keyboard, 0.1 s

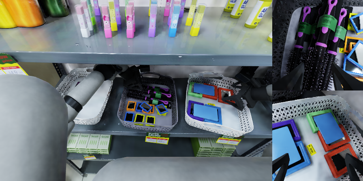R 399 418 394, -38 67 64, 69 -26 68, 86. L 20 465 491, 59 80 10, 0 13 -99, 43. Base. Camera 547, 0 72 70, 100 0 0

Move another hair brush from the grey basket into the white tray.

L> d17 f1 s4 e4
